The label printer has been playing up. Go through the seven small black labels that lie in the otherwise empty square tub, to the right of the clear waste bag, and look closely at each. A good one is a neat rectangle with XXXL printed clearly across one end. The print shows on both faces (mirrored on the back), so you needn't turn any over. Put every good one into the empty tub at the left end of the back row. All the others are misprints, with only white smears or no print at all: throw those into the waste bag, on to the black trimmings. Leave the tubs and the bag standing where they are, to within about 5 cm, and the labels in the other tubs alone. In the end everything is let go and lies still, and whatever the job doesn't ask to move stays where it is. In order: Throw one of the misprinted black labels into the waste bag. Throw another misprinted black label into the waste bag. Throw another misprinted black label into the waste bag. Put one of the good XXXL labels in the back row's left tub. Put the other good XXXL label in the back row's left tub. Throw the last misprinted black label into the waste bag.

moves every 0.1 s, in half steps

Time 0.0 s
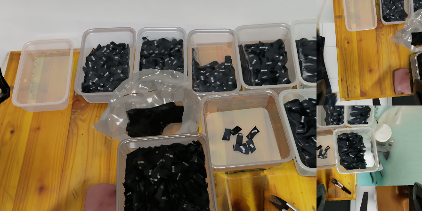C558 R578599318499589546600502498098 L426598325503590544600500493098

L521508503498504498460
L539516506493508497460
L564526511491510493460
L573532515487510492467
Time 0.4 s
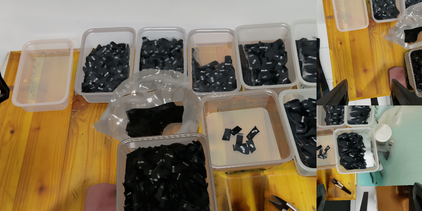C558 R578599318499589546600502498098 L431599325506590542599499488049

L577536517487508494478
L576536521489508494494
L576536519491506495500
L576534521491506495500
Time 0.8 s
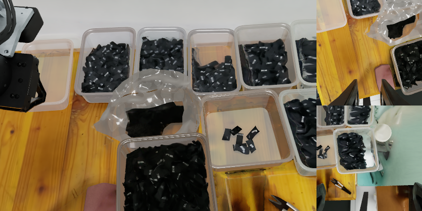C558 R578599318499589546600502498098 L446606327513593534597494478027

L578534523491506497500
L578534525491506497500
L578534525494504499500
L578532523494504499500
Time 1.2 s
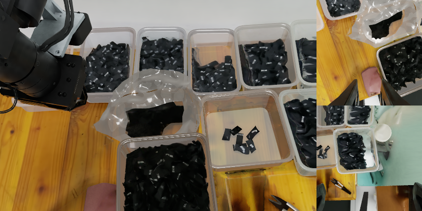C558 R578599318499589546600502498098 L458611329516595527596492472027

L578528523496506501500
L578528525496506501500
L581522528498506500500
L583518530502506500500
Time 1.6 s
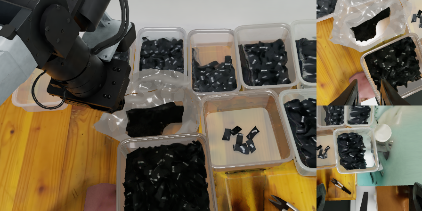C558 R578599318499589546600502498098 L473618331516597520593492465027

L583516528502506500500
L583518526502506500500
L583518528502506500500
L585520528504506499500
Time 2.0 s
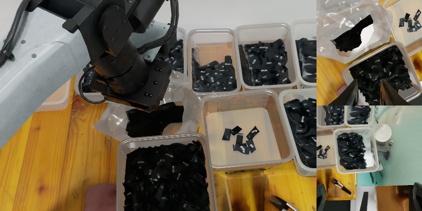C558 R578599318499589546600502498098 L486623333516597517591492460027

L585522526504506499500
L585522526504506499500
L587522525506508497500
L587524525506508497500
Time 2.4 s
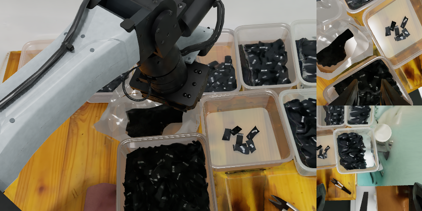C558 R578599318499589546600502498098 L499628336517597516588492454027

L586526524506508497500
L587526525506508499500
L584530524504508499500
L582536522504508501500
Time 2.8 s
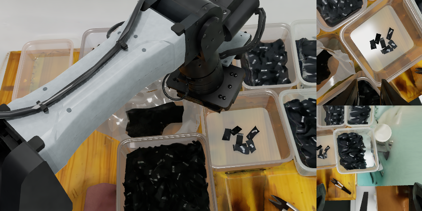C558 R578599318499589546600502498098 L512634339518597516585492448027

L578544519502508502500
L574550519501508504500
L567558518501510506500
L557560516499508506500
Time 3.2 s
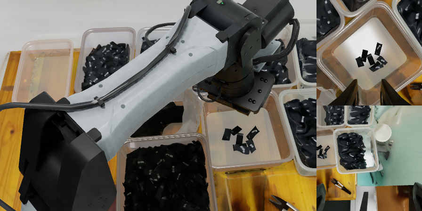C558 R578599318499589546600502498098 L524642342518597515583493444027

L535548507499508506500
L527542504499506506500
L521536503499508506500
L523536505501508506500
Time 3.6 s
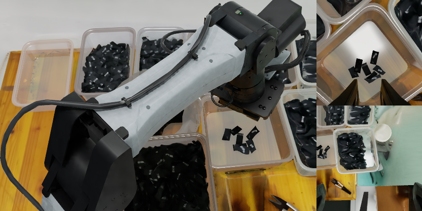C558 R578599318499589546600502498098 L528648343516598513582494443027

L521538503499508508500
L514532500499508506500
L512526500499508506500
L506524497499508506500
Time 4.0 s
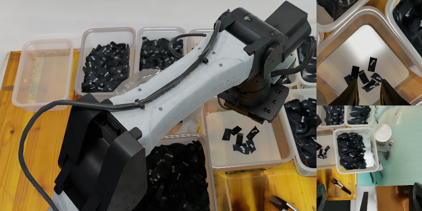C558 R578599318499589546600502498098 L530652343516598513581495441027

L508526497499508508500
L505530495497508509500
L507530495497508509500
L503526493497508509500
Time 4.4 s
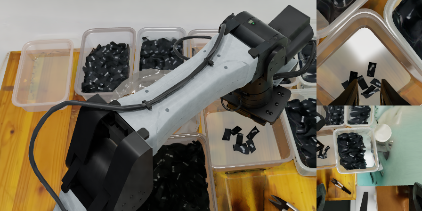C558 R578599318499589546600502498098 L532655344515598512580495440027

L501518494497508507500
L499512492499506506500
L499510492499506506500
L499510492499506506500
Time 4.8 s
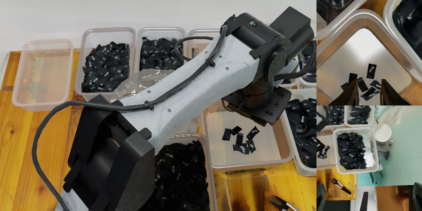C558 R578599318499589546600502498098 L532656344515598512580496440027

L497510492499506506500
L499510494499504506500
L497508496
L495506497
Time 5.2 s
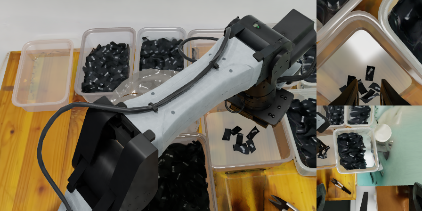C558 R578599318499589546600502498098 L533657344514598513578497438027

L493502495
L495500497
hold
hold
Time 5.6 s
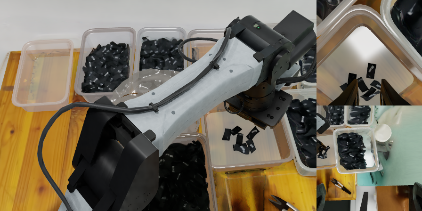C558 R578599318499589546600502498098 L532657343512599512578498438027

hold
hold
L499510496498508502500
L497520490497518507500
L494528487495524509500
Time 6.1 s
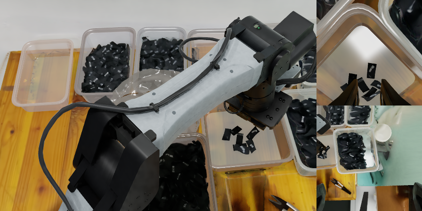C558 R578599318499589546600502498098 L532658343511599511576499435027

L493532483494528511500
L494534485493522509500
L496534488493514507500
L499522494495508505500
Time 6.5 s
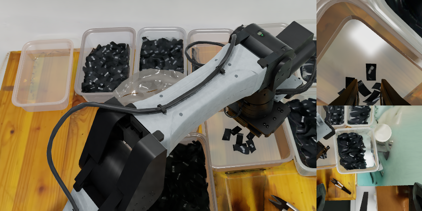C558 R578599318499589546600502498098 L531663342508599508569500428027

L499522494494504503500
L499518496
L499516494
L499522494496502503500
L499526494494502503500
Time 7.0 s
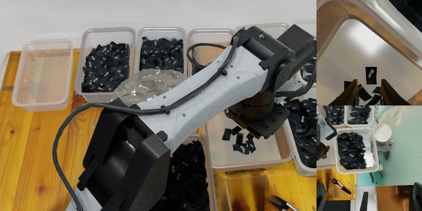C558 R578599318499589546600502498098 L531664342507600507569500427027

L499530494494502503500
L499526496
L502512498
L502506498
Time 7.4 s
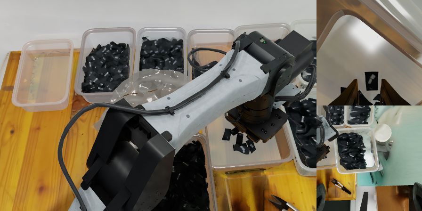C558 R578599318499589546600502498098 L531668341505600505568501427027

L502506498
L502506498
L502506498
L502506498
L502506500
L502506500
L500506498
L500506498
L499506496498500500495
L499506496498500500495
L499506496498500500490
L499506496498500500490
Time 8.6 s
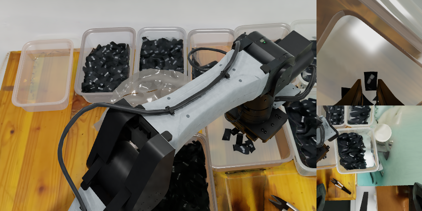C558 R578599318499589546600502498098 L530668341505600506568501427017

L499506496498500500491
L499506496496498501493
L499506496496498501494
L499506496498498500494
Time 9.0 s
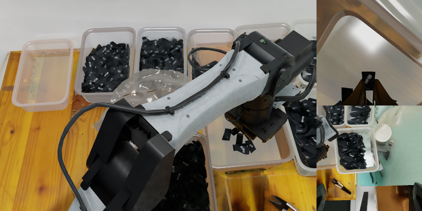C558 R578599318499589546600502498098 L530668341505600506568501427012

L502504498498500500495
L502504498498498500495
L501506496498498500505
L502504498
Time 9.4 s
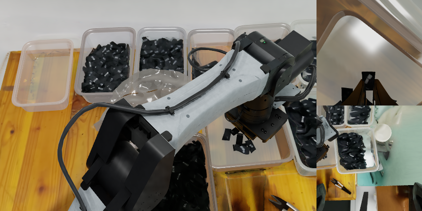C558 R578599318499589546600502498098 L530668341505600506568501427012

L502506498
L502504498
L501506496
L501506496
L502504498
L501506496
L504488499500498498500
L506470501503498493500
L511446504506500489500
L513420506510500484500
L507394505513500482500
L503366504517500479500
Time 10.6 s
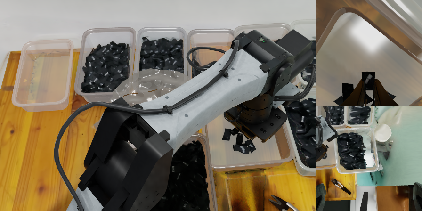C558 R578599318499589546600502498098 L530665341505600506568501427012

L497346507520500475500
L493344509522500472500
L475360510520500475500
L462376514521500479500
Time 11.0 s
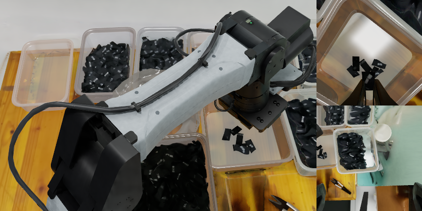C558 R578599318499589546600502498098 L528651339512599512567501426012

L442400521520500483500
L430414531518500485500
L422432534516500487500
L422444536517500489500
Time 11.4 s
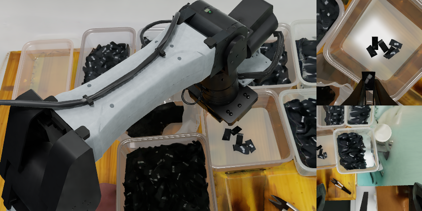C558 R578599318499589546600502498098 L514644340512598514567502426012

L424452532517502489500
L426454531519502489500
L426454531521504489500
L426454533521504489500
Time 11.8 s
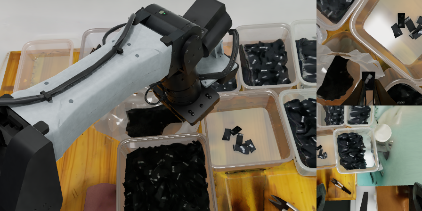C558 R578599318499589546600502498098 L499646341510598515567504426012

L428462535519504491500
L430474535515504494500
L440494531508504499500
L450510528502504502500
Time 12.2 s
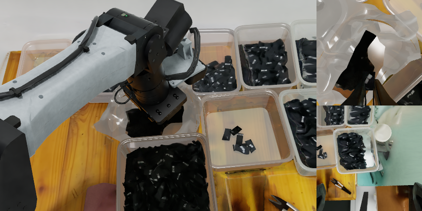C558 R578599318499589546600502498098 L486649344507599515566506425012

L467526525498504502500
L477548522493504505500
L486556516489502506500
L490554514489500506500
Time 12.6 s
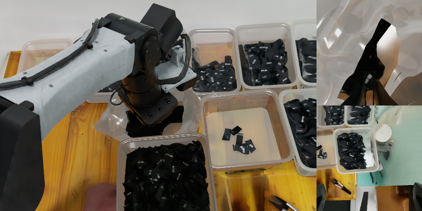C558 R578599318499589546600502498098 L483655345504599510564505424012

L496528515
L498506516
L499494518505498495515
L498492516505498495515
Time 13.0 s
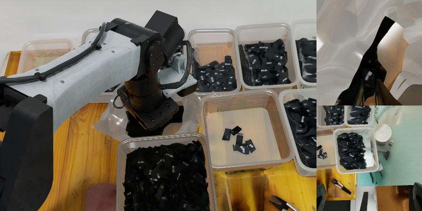C558 R578599318499589546600502498098 L482660345502600506564503423021

L498492514503498495509
L498492514503496495500
L498492514503496495500
L500490512
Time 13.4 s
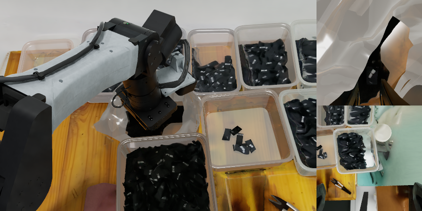C558 R578599318499589546600502498098 L482660346502600507564503423025

L505470509507498495500
L511450504513500492500
L523424503515502490500
L533400501517502489500
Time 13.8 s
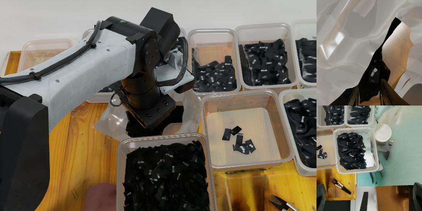C558 R578599318499589546600502498098 L482658347504600509564504424025

L555392500515502490500
L570396494511502490500
L582420478501500496500
L580450468492498499500
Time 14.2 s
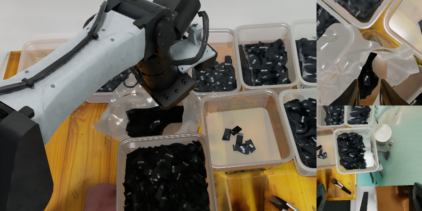C558 R578599318499589546600502498098 L494644350511598518562507422025

L580482466486496504500
L575508462481496509500
L573522461479494511500
L571522463481494511500
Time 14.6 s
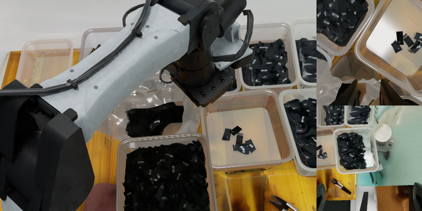C558 R578599318499589546600502498098 L509644348511598514560505420025

L564532466483494511500
L554540466485494510500
L531536467487494510500
L520536471489494510500
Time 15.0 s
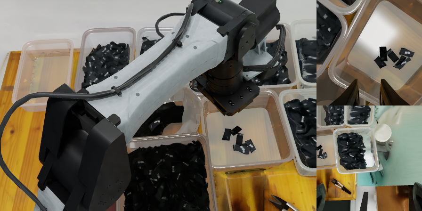C558 R578599318499589546600502498098 L518650346508599509560503420025

L515530478491494507500
L516530483493494507500
L516530483493496507500
L513524482493496507500
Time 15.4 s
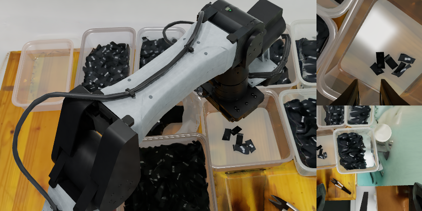C558 R578599318499589546600502498098 L520655346506600507561502421025

L511518482493498505500
L510514482495498505500
L507516481493498507500
L507518481493498507500
